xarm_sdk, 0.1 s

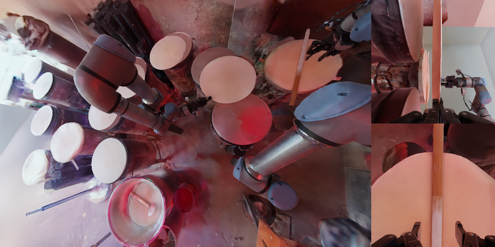R 765 -357 925, 0 0 -100, -18 98 0, 53. L 336 77 875, 79 -62 0, 1 1 100, 1. Camera 46 -82 1595, 6 30 -95, 48 -84 -24
right.set_servo_cartesian([765.2, -357.0, 924.9, 180.0, 0.3, -169.8])
right.set_gripper_position(514)
left.set_servo_cartesian([335.8, 77.2, 874.5, 90.1, 0.5, 51.9])
left.set_gripper_position(8)

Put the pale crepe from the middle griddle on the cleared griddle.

right.set_servo_cartesian([765.1, -357.0, 924.9, 180.0, 0.3, -169.8])
right.set_gripper_position(508)
left.set_servo_cartesian([335.8, 77.3, 891.8, 90.1, 0.6, 51.9])
left.set_gripper_position(0)
